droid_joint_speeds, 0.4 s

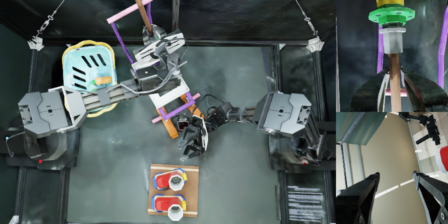R joints -20 39 36 125 108 -36, -26 -29 168, -59 68 44, -71 -18 -68, 49. L joints 21 33 -21 67 88 72, 355 76 251, 85 37 -38, -43 90 -9, 12. Camera 3 7 866, 15 2 -99, 1 -100 -1

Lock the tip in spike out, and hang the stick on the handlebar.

[0.00, 0.00, 0.00, 0.00, 0.00, 0.00, 0.16, -0.02, 0.04, 0.22, 0.02, 0.15, -0.16, 1.00]
